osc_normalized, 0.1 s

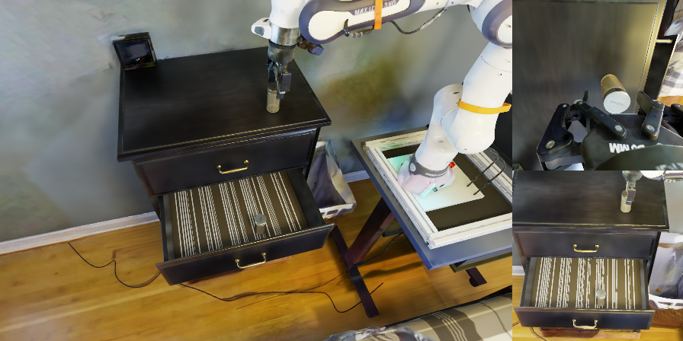R 527 -233 74, 6 1 -100, -1 100 1, 88. Camera 785 508 658, -16 -59 -79, -97 24 2

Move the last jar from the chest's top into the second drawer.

[0.000, 0.000, 0.000, 0.000, 0.000, 0.000, -0.99]
